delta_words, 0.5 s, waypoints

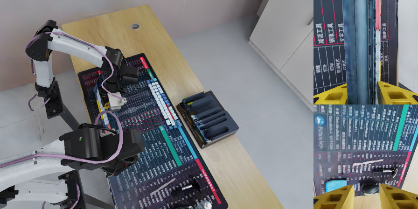R -86 653 174, 25 96 16, 81 -29 51, 26. L -204 787 456, -20 90 -39, -87 -35 -35, 22. Camera 884, 1 86 51, 100 -1 0

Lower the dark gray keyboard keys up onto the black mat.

R away 1 tipaway 0 open 1 L right 2 up 15 near 11 tipnear 3 ccw 2 close 1
